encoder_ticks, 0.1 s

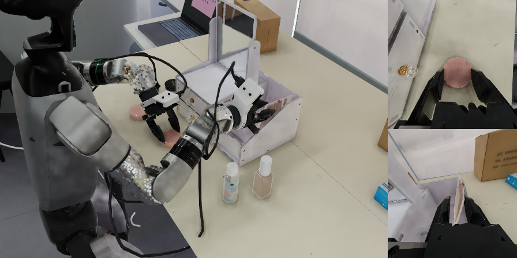R joints -38 -18 12 1 43 27 -27, 439 -100 128, 98 9 -18, 5 -98 -20, 24. L joints -31 43 -30 -24 -12 56 -50, 247 41 16, 16 -63 -76, -97 -25 0, 45. Camera -95 -693 712, 38 67 -64, 87 -49 0
1611,1841,2189,2058,2538,2358,1740,24,1698,2532,1703,1777,1916,2684,1479,45

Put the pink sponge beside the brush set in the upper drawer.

1616,1840,2190,2044,2538,2363,1734,24,1697,2534,1701,1780,1916,2682,1475,40
